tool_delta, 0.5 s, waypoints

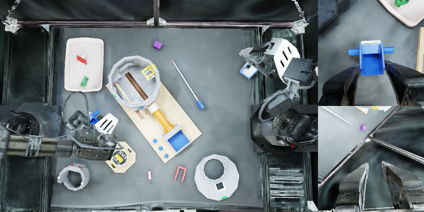R 226 496 173, -58 72 39, -68 -68 26, 24. L -224 788 11, -42 83 37, 66 0 75, 40. Camera 846, 2 99 10, 100 -2 0

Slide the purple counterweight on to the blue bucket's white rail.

R500501500501500500501 L483492501480498529460
